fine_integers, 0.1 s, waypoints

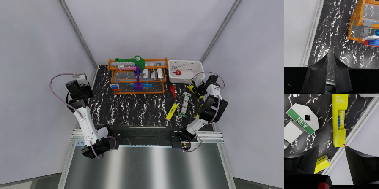R 366 -474 95, 46 4 -89, 54 -80 25, 67. L 246 402 297, 80 18 -57, 23 -97 0, 14. Camera -152 17 975, 49 2 -87, 3 -100 -1
36551,-47433,9507,27938,9383,7076,6721,24624,40206,29689,-26775,-3120,-14046,1449

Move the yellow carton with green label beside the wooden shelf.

36318,-48363,8222,28738,9890,6317,6690,24674,40166,29653,-26867,-2954,-14072,1393
